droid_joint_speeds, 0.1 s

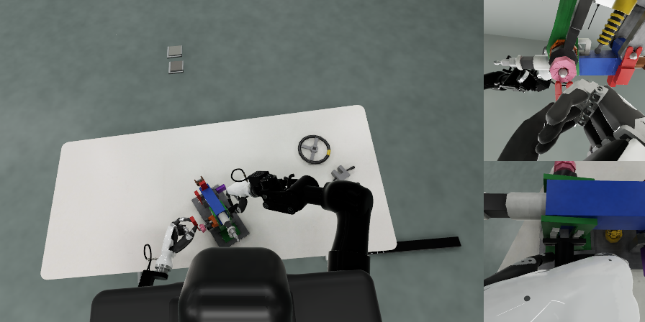R joints 86 -14 -19 81 -47 12 -13, 349 -4 104, -50 41 -77, 84 46 -30, 21, tips -36 125 220, -31 162 204, -40 120 159, -60 125 150, -80 130 142. L joints 32 15 -62 -109 74 14 -12, 297 127 149, 54 -79 30, 84 45 -31, 21, tips 36 126 222, 32 164 207, 41 123 159, 61 128 151, 82 135 145. Camera 22 -29 1224, 41 -1 -91, -6 -100 -2

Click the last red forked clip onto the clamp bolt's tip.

[0.00, 0.00, 0.00, 0.00, 0.00, 0.00, 0.00, 1.00, 0.000, 0.000, 0.000, 0.000, 0.000, 0.000, 0.000, 0.000, 0.000, 0.000, 0.000, 0.000, 0.000, 0.000, 0.000, -0.02, -0.04, 0.03, 0.06, 0.04, 0.01, -0.03, 1.00, 0.000, 0.000, 0.000, 0.000, 0.000, 0.000, 0.000, 0.000, 0.000, 0.000, 0.000, 0.000, 0.000, 0.000, 0.000]
